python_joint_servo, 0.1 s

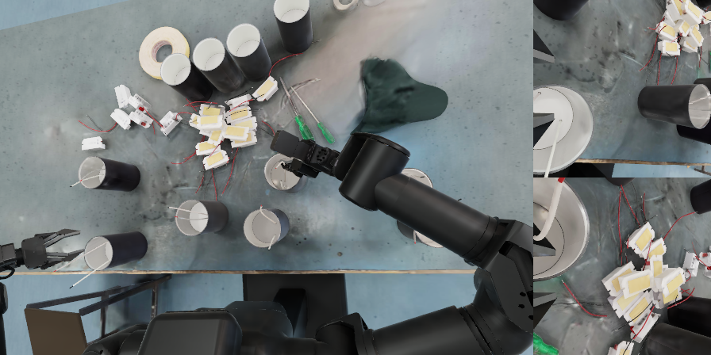R joints 67 -113 -68 -123 -84 41 13, 428 -135 158, 27 58 -77, 90 -43 0, 36. L joints 92 56 91 -105 42 -6 -88, 221 499 205, 18 -62 -76, -96 -27 -1, 47. Camera 284 -228 909, 12 20 -97, -6 -98 -21
right.servo_j([1.173, -1.973, -1.191, -2.154, -1.463, 0.709, 0.225])
right.gripper.move(0.036)
left.servo_j([1.610, 0.984, 1.594, -1.833, 0.733, -0.101, -1.527])
left.gripper.move(0.047)

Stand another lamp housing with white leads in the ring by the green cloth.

right.servo_j([1.174, -1.975, -1.190, -2.149, -1.453, 0.707, 0.237])
right.gripper.move(0.000)
left.gripper.move(0.046)
